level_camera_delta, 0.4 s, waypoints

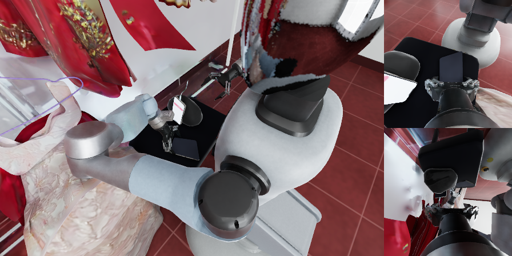R 69 688 706, -79 33 -52, 58 11 -81, 103. L -74 872 519, 40 91 -9, -23 0 -97, 103. Camera 1297, -1 81 59, 100 1 0

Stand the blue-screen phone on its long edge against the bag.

R500500500500500500501 L501506500500500500501
